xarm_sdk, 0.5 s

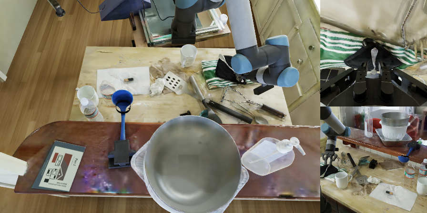R 347 268 53, -60 -32 -73, 48 -88 0, 28. Camera 989 -115 935, -45 -1 -89, -2 100 0
arm.set_servo_cartesian([346.9, 268.1, 53.0, -179.7, 42.8, 28.7])
arm.set_gripper_position(281)

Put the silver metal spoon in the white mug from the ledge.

arm.set_servo_cartesian([369.5, 274.4, 97.4, -178.6, 29.2, 33.6])
arm.set_gripper_position(280)
